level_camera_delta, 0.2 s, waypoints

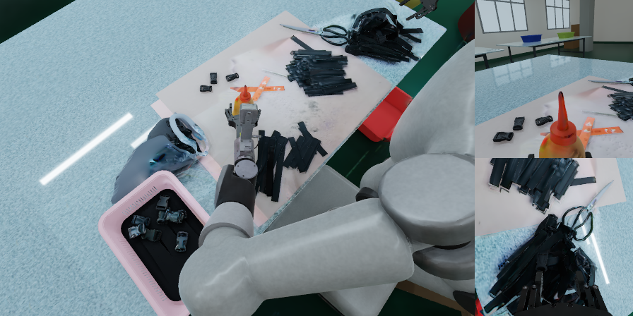R 547 623 786, -58 81 6, -42 -37 83, 45. L 14 729 481, -1 21 98, 100 4 0, 68. Camera 795, 0 92 39, 100 0 0

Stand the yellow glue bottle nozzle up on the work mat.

R500500500500500500501 L500501498500500500501
